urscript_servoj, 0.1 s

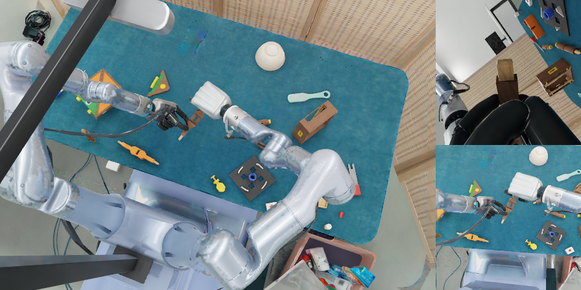R joints 65 -64 15 -96 -102 29 -1, 394 -10 228, -15 28 -95, 28 93 23, 29, tips -21 90 118, -41 113 145, -39 76 93, -50 75 74, -64 75 60. L joints -89 -60 5 -106 3 4 -40, 331 21 195, -8 -99 -12, 58 6 -81, 19, tips 10 96 116, 34 111 147, 30 72 85, 43 79 70, 57 75 56. Camera 7 -193 1224, 28 10 -95, 34 -94 0
servoj([1.1289, -1.1200, 0.2701, -1.6721, -1.7882, 0.5110, -0.0239]) # right
rq_move(186) # right
set_thumb([-0.021, 0.090, 0.118]) # right
set_index([-0.041, 0.113, 0.145]) # right
set_middle([-0.039, 0.076, 0.093]) # right
set_ring([-0.050, 0.075, 0.074]) # right
set_little([-0.064, 0.075, 0.060]) # right
servoj([-1.5480, -1.0386, 0.0943, -1.8546, 0.0464, 0.0665, -0.7031]) # left
rq_move(209) # left
set_thumb([0.010, 0.096, 0.116]) # left
set_index([0.034, 0.111, 0.147]) # left
set_middle([0.030, 0.072, 0.085]) # left
set_ring([0.043, 0.079, 0.070]) # left
set_little([0.057, 0.075, 0.056]) # left

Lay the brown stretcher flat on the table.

servoj([1.1364, -1.1341, 0.2686, -1.6576, -1.7818, 0.5023, -0.0338]) # right
rq_move(176) # right
set_thumb([-0.021, 0.090, 0.117]) # right
set_index([-0.041, 0.112, 0.145]) # right
servoj([-1.5481, -1.0388, 0.0949, -1.8556, 0.0470, 0.0679, -0.7040]) # left
rq_move(255) # left
set_index([0.034, 0.110, 0.147]) # left
